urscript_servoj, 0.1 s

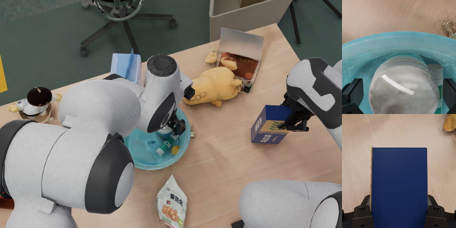R joints -23 -35 -20 -171 13 131 -162, 254 -378 170, 17 34 -93, 93 -37 3, 38. L joints -25 19 -14 -133 9 151 -30, 394 -87 56, -1 0 -100, -88 -47 1, 80. Camera -88 71 1219, 39 -15 -91, -35 -94 0
servoj([-0.4077, -0.6186, -0.3524, -2.9843, 0.2325, 2.2829, -2.8358]) # right
rq_move(141) # right
servoj([-0.4380, 0.3349, -0.2520, -2.3267, 0.1594, 2.6398, -0.5228]) # left
rq_move(16) # left

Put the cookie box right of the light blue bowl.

servoj([-0.4312, -0.5876, -0.3398, -2.9851, 0.1896, 2.2951, -2.8272]) # right
rq_move(255) # right
servoj([-0.4392, 0.3215, -0.2506, -2.3385, 0.1648, 2.6432, -0.5295]) # left
rq_move(15) # left
